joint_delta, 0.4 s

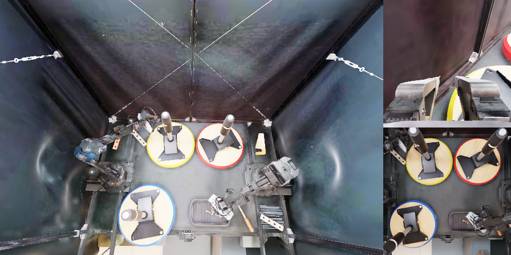R joints 30 4 36 8 35 158, -197 -156 42, -19 18 -96, 68 73 0, 19. L joints 70 0 48 53 -33 -36, 375 229 137, 61 -68 -41, -75 -66 0, 19. Camera -217 9 1240, 43 -1 -90, 2 -100 2

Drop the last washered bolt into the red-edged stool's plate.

R500528500499488495499 L500500500500500500499
